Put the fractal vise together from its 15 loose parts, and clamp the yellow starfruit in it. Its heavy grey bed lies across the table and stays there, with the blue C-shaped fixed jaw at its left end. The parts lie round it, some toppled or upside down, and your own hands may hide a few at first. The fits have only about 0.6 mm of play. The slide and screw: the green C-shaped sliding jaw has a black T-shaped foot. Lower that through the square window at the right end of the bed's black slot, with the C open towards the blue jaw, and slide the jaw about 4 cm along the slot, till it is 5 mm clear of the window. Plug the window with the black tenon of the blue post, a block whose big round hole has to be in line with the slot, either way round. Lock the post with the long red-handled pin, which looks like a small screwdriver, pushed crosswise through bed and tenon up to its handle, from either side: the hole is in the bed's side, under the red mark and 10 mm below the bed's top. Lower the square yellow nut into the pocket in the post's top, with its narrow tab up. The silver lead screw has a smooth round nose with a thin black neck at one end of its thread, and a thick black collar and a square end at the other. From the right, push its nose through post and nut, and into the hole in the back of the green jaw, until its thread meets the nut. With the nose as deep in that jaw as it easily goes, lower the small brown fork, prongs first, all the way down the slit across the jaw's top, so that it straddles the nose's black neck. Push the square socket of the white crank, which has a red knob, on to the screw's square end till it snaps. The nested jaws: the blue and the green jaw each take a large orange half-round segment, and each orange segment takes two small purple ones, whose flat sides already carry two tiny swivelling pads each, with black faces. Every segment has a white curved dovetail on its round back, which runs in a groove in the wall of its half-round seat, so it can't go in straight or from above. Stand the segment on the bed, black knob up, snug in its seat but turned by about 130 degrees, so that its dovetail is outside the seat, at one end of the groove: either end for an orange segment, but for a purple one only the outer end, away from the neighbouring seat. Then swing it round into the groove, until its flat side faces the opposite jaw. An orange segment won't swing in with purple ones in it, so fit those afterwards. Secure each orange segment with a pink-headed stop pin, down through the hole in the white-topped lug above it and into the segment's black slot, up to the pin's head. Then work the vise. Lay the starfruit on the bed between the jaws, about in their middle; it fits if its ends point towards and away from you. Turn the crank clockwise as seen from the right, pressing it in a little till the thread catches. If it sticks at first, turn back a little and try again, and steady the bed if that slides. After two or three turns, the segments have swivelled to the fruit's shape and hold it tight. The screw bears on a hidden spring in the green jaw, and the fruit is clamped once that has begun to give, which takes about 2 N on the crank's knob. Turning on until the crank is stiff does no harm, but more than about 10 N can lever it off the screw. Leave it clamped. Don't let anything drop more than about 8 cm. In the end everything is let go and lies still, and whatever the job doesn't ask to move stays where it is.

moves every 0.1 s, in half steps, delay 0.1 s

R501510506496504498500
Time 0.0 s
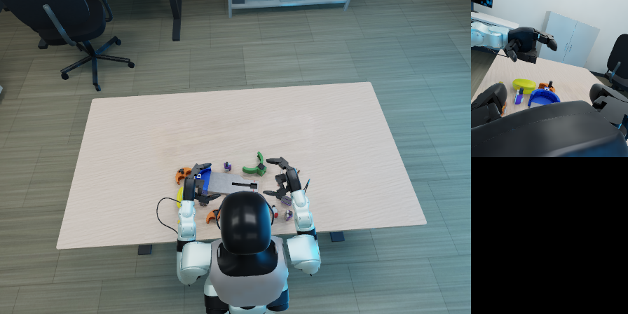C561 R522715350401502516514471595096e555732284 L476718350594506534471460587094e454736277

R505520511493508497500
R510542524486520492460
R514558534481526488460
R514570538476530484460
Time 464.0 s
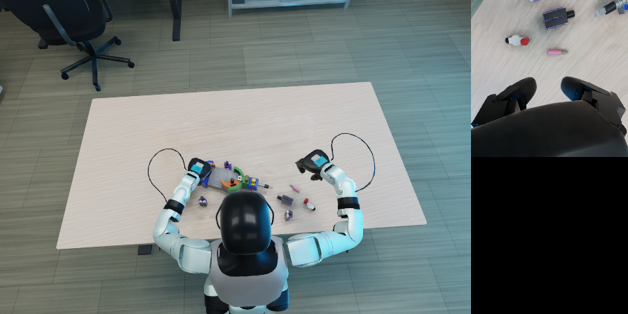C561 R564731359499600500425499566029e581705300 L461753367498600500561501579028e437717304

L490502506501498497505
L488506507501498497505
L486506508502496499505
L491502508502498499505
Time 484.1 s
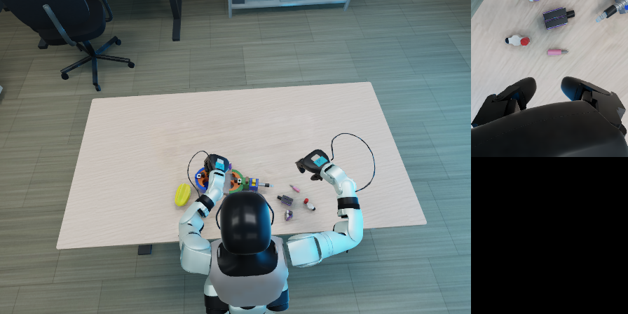C561 R564731359499600500425499566029e581705300 L471759379465592516540499592000e457723314

L503518501
L502514499
L499512498
L499512498
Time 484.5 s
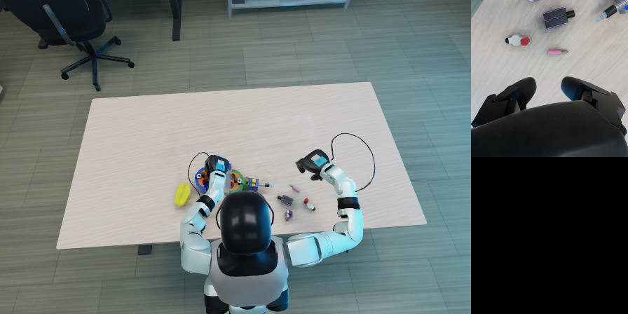C561 R564731359499600500425499566029e581705300 L472761379465592516540499592000e459723314

L501512497
L501508497
L499506498
L501504497
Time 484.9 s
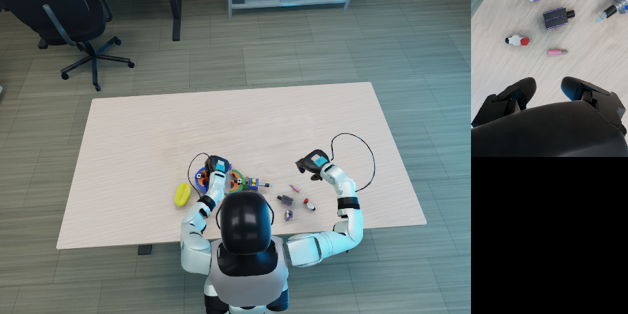C561 R564731359499600500425499566029e581705300 L471762379465592516540499592000e459724314

L501504497
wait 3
L496504500499500498500
L489504502
L483504503
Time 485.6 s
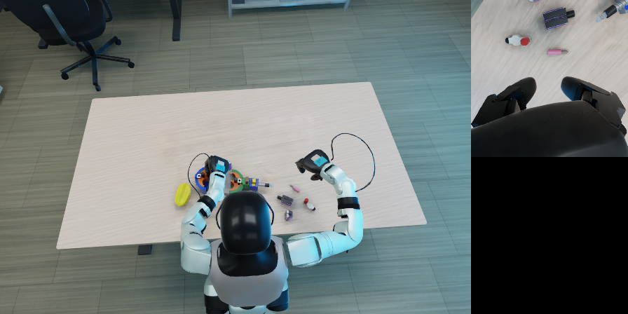C561 R564731359499600500425499566029e581705300 L472762379465592516541500591000e459724314

L482502504
L483500506500492500500
L485500509500486500500
L484498512500482500500
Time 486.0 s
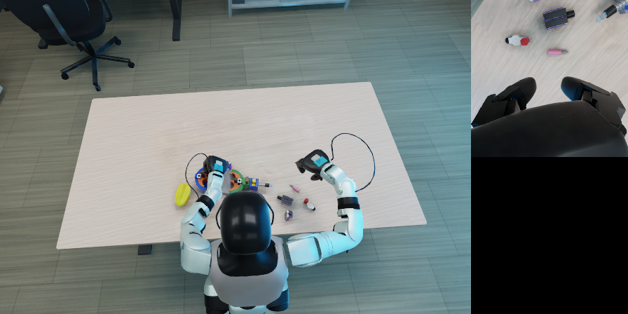C561 R564731359499600500425499566029e581705300 L470763379465593515539500592000e459723314

L484496512500482500500
L484498508500486500500
L483498503502492499500
L488498503
